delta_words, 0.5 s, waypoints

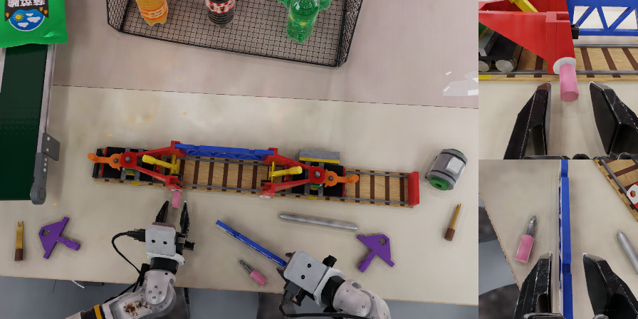R 83 781 18, -59 71 39, 53 -3 85, 23. L -123 817 126, 10 27 96, 99 -2 -10, 30. Camera 850, 0 97 26, 100 0 0

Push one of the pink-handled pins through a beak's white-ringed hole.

R open 1 L left 1 down 3 away 11 tipaway 0 close 30
